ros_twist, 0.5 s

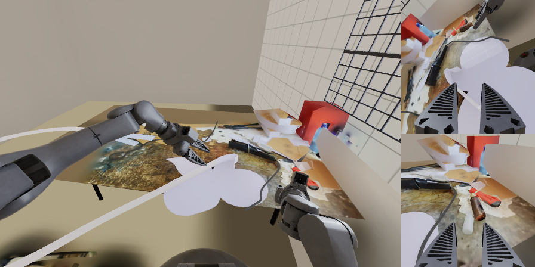R 347 -350 47, 70 -43 -58, -52 -85 0, 61. L 450 4 144, 22 -65 -73, -83 27 -49, 56. Base. Camera -119 26 599, 86 0 -50, 0 -100 1

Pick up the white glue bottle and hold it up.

right_twist: {linear: {x: 0.018, y: 0.001, z: -0.038}, angular: {x: 0.01, y: 0.01, z: 0.02}}
right_gripper: {position: 0.062}
left_twist: {linear: {x: 0.000, y: 0.000, z: 0.000}, angular: {x: 0.00, y: 0.00, z: 0.00}}
left_gripper: {position: 0.056}
cmd_vel: {linear: {x: 0.000, y: 0.000}, angular: {z: 0.000}}
